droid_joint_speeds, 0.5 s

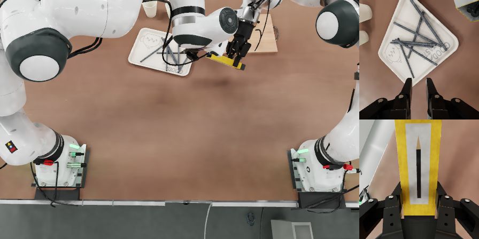R joints 19 44 4 -91 34 84 -97, 385 -187 112, -82 29 -49, 57 44 -70, 45. L joints -51 28 -16 -96 39 108 -16, 393 26 204, 37 36 -86, -82 -31 -49, 22. Camera -222 21 1028, 35 2 -94, 2 -100 -1

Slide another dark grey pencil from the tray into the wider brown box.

[0.00, 0.00, 0.00, 0.00, 0.00, 0.00, 0.00, 0.94, 0.14, -0.07, 0.06, -0.23, -0.23, 0.36, -0.44, 0.75]
